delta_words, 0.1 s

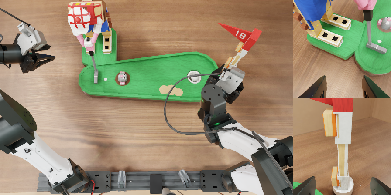R 269 765 313, 52 20 83, 85 0 -53, 60. L -320 726 365, 65 67 36, 45 4 -89, 40. Camera 907, -1 96 28, 100 1 0

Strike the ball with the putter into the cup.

R left 1 up 6 near 1 tipaway 1 tipleft 1 open 1 L right 0 tipaway 0 open 1
